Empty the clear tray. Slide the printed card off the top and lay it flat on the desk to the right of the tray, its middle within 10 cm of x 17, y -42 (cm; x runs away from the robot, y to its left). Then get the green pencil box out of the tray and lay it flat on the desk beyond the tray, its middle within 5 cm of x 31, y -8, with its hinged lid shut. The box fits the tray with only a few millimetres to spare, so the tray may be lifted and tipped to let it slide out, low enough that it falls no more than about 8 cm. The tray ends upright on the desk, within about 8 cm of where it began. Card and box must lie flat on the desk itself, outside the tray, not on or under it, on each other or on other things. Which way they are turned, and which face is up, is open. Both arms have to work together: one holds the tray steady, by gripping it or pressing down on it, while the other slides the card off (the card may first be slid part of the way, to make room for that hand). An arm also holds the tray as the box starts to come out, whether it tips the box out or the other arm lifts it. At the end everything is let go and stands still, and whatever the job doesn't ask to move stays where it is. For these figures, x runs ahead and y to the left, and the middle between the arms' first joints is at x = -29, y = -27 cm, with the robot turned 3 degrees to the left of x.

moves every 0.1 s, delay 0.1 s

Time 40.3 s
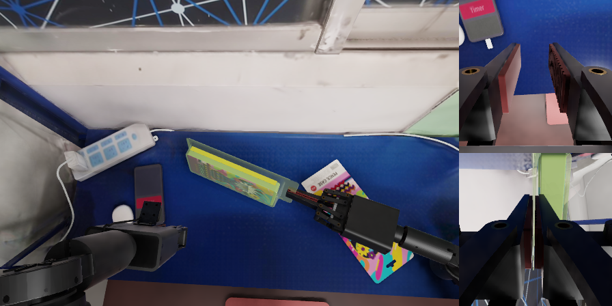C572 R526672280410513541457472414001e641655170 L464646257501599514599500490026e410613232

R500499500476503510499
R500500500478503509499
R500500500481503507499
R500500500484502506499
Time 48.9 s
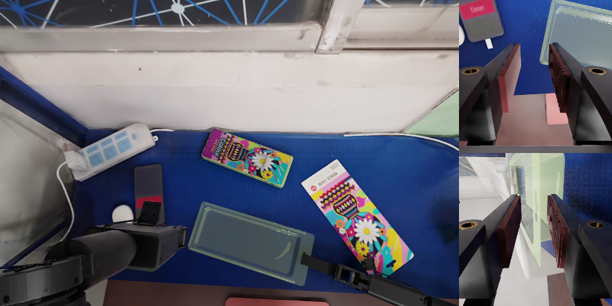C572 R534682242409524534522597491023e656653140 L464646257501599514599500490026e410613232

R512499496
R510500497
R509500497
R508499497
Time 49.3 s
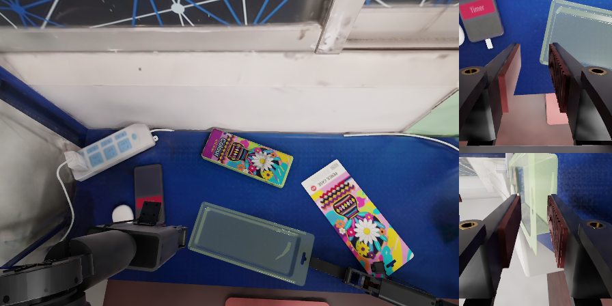C572 R539682240409524534522597491023e659652138 L464646257501599514599500490026e410613232

R506499498
R507495498
R508491497
R509490498
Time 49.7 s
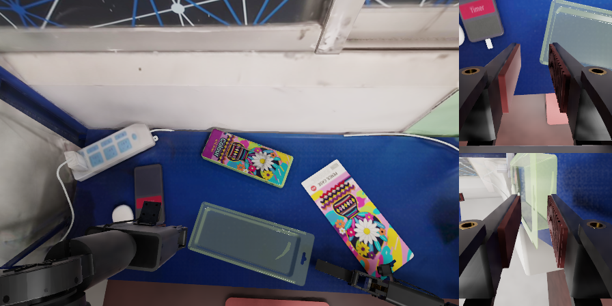C572 R541681239409524534522597491023e661652137 L464646257501599514599500490026e410613232

R509490497501500501500
R509490497
R505495498
hold
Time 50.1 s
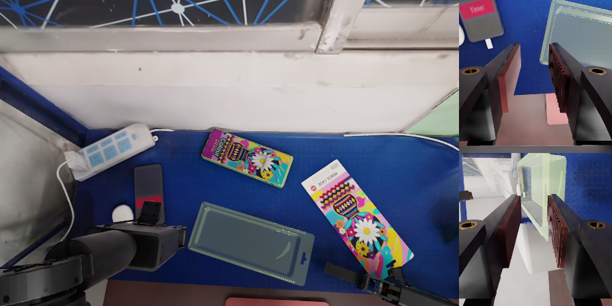C572 R545676238409523535521597492023e664650135 L464646257501599514599500490026e410613232

hold
hold
hold
hold
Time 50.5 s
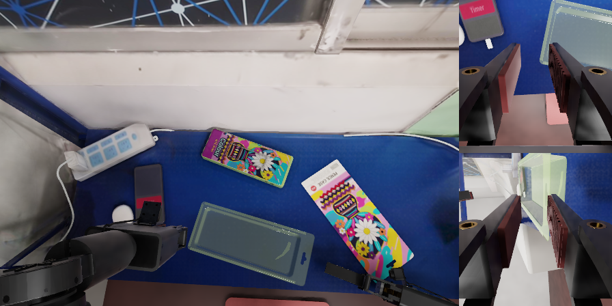C572 R545676238409523535521597492023e664650134 L464646257501599514599500490026e410613232

hold
hold
hold
hold
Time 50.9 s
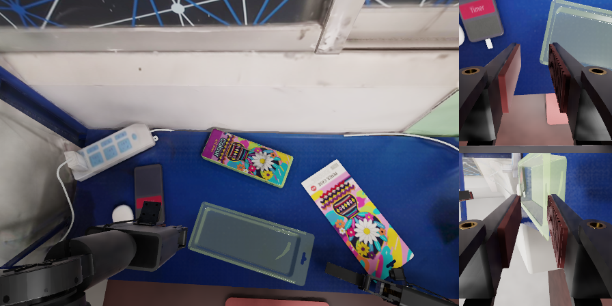C572 R545676238409523535521597492023e664650134 L464646257501599514599500490026e410613232

hold
hold
hold
hold
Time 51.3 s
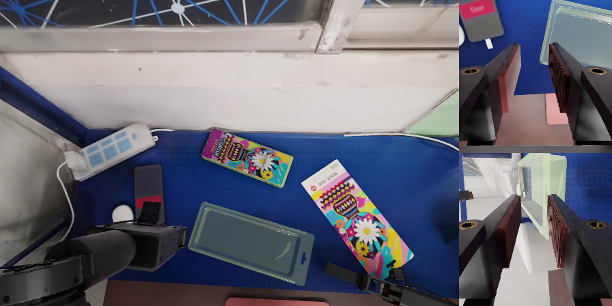C572 R545676238409523535521597492023e664650134 L464646257501599514599500490026e410613232

done
